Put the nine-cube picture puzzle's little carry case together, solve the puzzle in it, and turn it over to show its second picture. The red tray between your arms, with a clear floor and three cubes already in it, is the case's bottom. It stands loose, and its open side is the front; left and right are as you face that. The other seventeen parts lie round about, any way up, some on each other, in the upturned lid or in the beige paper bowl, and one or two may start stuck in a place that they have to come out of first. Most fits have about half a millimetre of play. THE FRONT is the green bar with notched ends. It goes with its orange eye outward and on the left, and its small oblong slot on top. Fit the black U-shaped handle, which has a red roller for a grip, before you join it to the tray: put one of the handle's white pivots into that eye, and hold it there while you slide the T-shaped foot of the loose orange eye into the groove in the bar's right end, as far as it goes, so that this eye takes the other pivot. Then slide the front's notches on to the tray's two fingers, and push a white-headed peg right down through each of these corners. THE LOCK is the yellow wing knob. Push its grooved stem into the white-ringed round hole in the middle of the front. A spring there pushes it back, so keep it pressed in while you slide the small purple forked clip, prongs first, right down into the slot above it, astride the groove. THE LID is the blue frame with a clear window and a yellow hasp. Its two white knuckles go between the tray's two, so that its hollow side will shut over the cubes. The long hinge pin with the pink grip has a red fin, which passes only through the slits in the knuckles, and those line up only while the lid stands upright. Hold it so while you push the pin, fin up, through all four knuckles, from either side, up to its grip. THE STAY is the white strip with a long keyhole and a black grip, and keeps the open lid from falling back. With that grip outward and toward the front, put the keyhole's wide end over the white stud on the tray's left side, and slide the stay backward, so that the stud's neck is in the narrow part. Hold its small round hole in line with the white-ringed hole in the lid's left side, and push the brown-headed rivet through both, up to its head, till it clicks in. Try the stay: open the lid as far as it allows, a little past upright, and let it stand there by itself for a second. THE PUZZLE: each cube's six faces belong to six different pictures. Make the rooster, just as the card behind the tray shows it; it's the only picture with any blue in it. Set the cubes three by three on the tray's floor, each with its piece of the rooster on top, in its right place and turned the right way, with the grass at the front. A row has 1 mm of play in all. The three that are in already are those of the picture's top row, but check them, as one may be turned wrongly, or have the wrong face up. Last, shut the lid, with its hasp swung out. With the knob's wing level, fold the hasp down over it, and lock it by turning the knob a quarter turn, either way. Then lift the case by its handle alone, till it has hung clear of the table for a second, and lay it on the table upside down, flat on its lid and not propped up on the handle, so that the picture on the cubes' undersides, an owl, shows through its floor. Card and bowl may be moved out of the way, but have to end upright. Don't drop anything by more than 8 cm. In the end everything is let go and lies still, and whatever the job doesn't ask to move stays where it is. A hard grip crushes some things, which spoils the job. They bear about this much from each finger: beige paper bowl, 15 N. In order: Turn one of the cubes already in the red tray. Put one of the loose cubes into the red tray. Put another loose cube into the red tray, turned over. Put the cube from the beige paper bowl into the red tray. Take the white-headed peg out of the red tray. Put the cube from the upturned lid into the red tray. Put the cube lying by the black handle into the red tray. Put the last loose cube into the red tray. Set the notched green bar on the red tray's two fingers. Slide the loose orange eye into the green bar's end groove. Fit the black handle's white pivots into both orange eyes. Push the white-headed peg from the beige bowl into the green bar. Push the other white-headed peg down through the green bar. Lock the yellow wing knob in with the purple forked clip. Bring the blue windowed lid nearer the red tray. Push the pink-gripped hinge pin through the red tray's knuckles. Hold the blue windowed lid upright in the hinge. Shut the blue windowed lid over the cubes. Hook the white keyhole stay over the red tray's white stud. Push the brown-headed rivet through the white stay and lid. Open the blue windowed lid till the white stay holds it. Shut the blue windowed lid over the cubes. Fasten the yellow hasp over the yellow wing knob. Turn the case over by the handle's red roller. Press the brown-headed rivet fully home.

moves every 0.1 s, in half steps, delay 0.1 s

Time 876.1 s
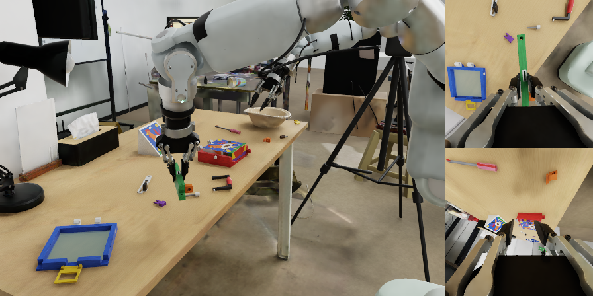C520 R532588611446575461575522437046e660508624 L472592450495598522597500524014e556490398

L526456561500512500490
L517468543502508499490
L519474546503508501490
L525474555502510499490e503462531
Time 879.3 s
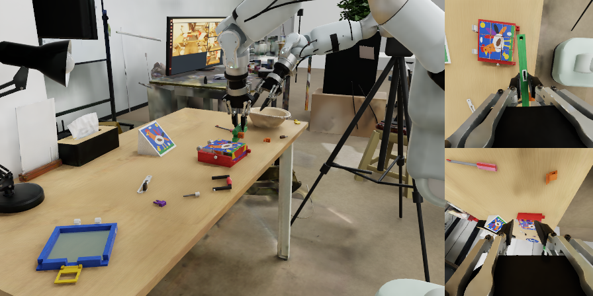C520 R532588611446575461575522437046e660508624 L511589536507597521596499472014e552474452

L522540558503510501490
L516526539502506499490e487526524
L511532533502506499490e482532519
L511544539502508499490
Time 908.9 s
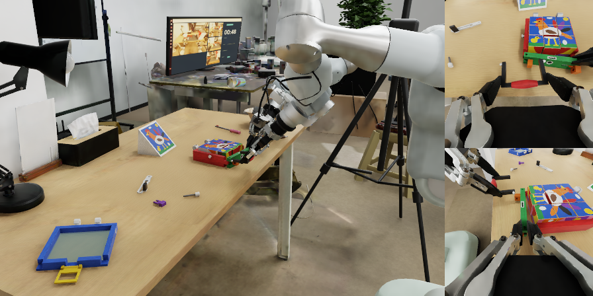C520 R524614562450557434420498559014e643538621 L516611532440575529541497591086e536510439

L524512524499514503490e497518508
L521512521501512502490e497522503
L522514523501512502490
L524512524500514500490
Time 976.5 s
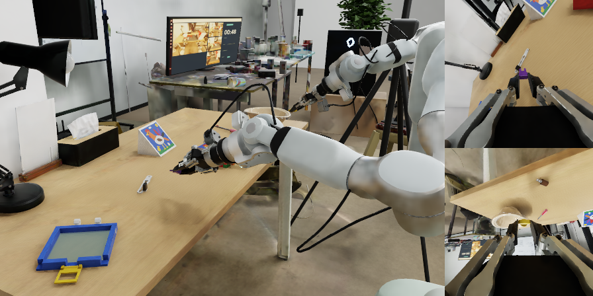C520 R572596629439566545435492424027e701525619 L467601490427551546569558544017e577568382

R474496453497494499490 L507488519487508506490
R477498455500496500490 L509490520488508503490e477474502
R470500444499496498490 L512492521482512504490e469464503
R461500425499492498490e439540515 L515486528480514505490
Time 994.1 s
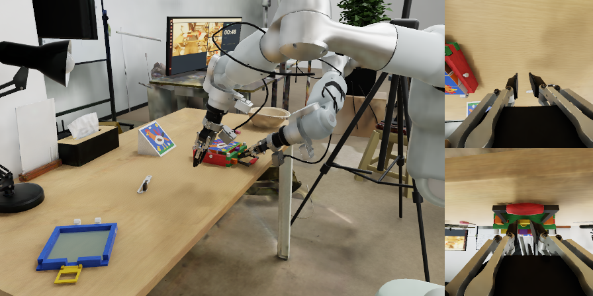C520 R517616557426552542452502412027e606543598 L480610513466594506473497404022e538508430

R514500498 L468494464502494504500
R514500498499494498490 L467496462502494504500
R515498500499494498490 L459494455502492504500
R519498502500494500490 L450496439502488504500
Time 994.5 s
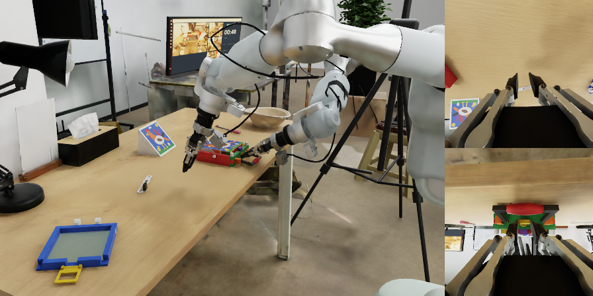C520 R520616558425552540455503411027e609542601 L472610504463593505478497403022e539508425

R513500499 L467496462502492504500
R513500500497496499490 L469496461499494503500
R515498500497494499490 L461498454502492504500
R521498502500494500490 L449498437503488505500
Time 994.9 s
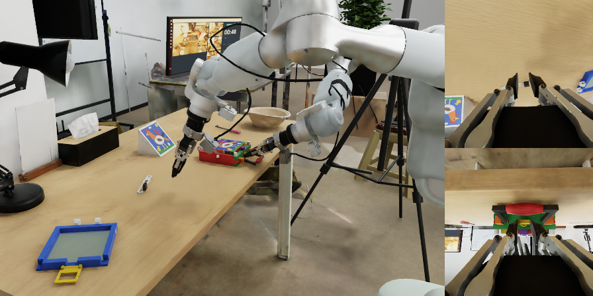C520 R522616559423552537457502410027e612541604 L465610496461592504483497402022e539509421

R514498498 L468498460501492502500
R506500495e510506507 L470496463501494502500
R502498495e506508504 L459496455502492504500
R502498495 L451500437501490506500
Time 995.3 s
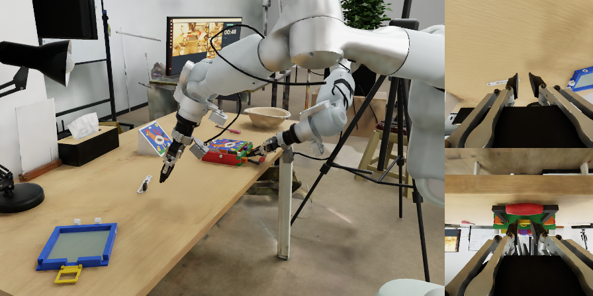C520 R524616559423552536459503409027e614541605 L458610487459591502489497401022e540510418

R502498495 L468500460502494504500
R502498495 L471498461501492502500
R500498496 L460496452502492504500
L451498437503490505500
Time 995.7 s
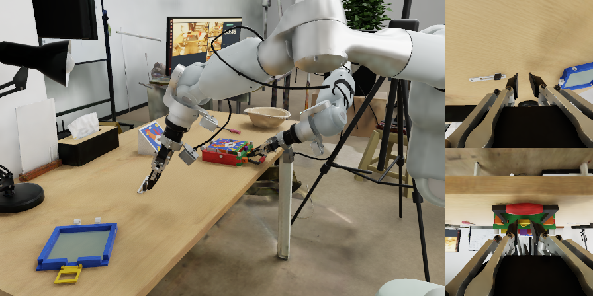C520 R524616559423552536459502409027e614541606 L450611478456590501493498400022e541511415

L469500457502492504500
L469498461501492502500
L459496455502492504500
L449496437501490506500
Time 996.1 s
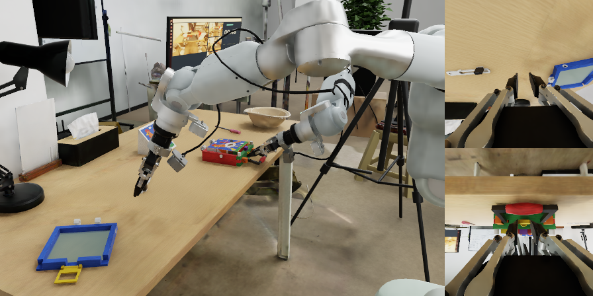C520 R524616559423552536459502409027e614541606 L443611469454589499499498400022e541513413

L469498457502494504500
L470498459502494504500
L460498452502492504500
L455498439502490504500
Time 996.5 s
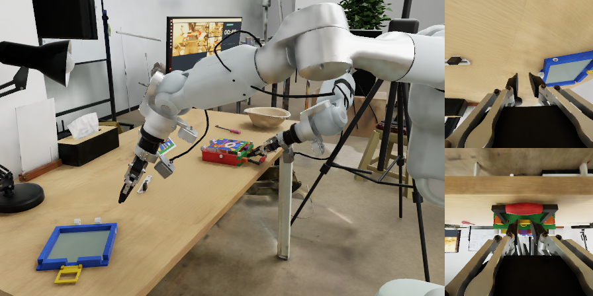C520 R524616559423552536459502409027e614541606 L436611460452588498504499400022e541514412

L468496455502492504500
L473496466502494504500
L475496470502494504500
L477496469499494503500
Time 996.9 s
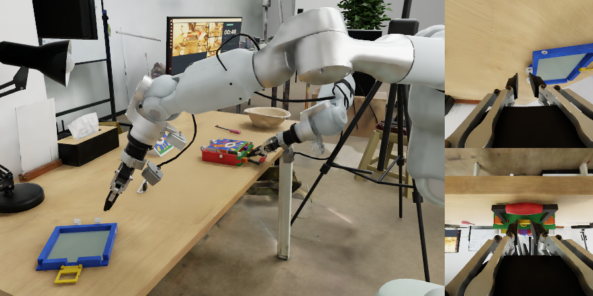C520 R524616559423552536459502409027e614541606 L430612452450587496509500400022e541516412

L481496478
L484498483501498502500
L486496484
L487496486e499490507
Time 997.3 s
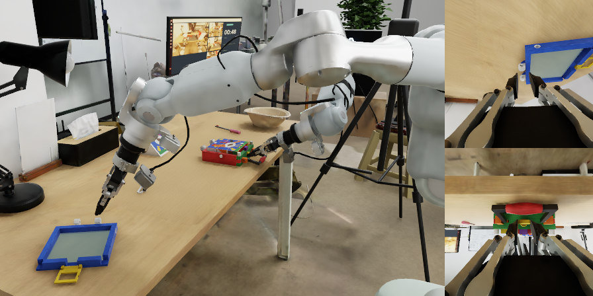C520 R524616559423552536459502409027e614541606 L427612448449586495510500401022e541516413

L487496486501498502500e498490510
L487492486
L488492488501496502500
L490492493
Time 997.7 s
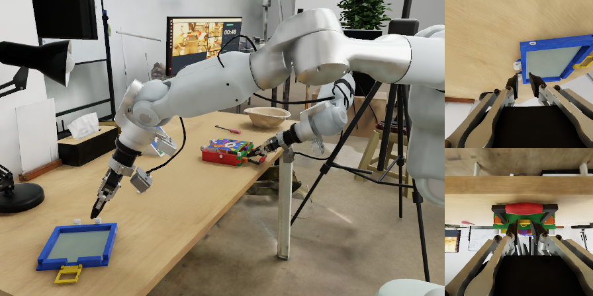C520 R524616559423552536459502409027e614541606 L425612446449586495512501401022e540516414

L497496497
L498496501
L498496501
L498496501
L499496503
L499496503
L499496503
L499496503
hold
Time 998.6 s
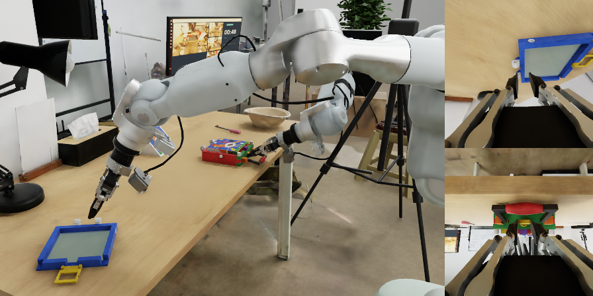C520 R524616559423552536459502409027e614541605 L424611445449586494512501401022e540516415

hold
hold
hold
R500500500500498500514 L490524498
R500500500500498500512 L480550496
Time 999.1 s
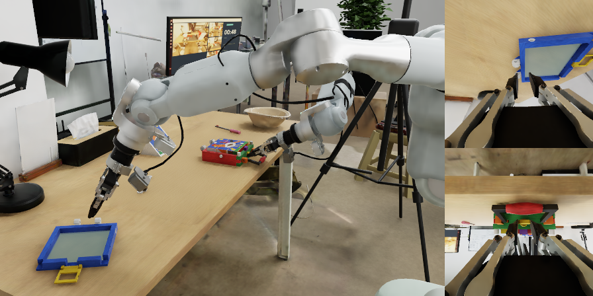C520 R523616558422552536460502409029e614541606 L423612446449586495512501401022e540517416

R525488493499500498508 L482554490
R552480485 L484538485
R536474492511492491500 L488516488500498500477
R515480509524486485500 L496506491500498500477
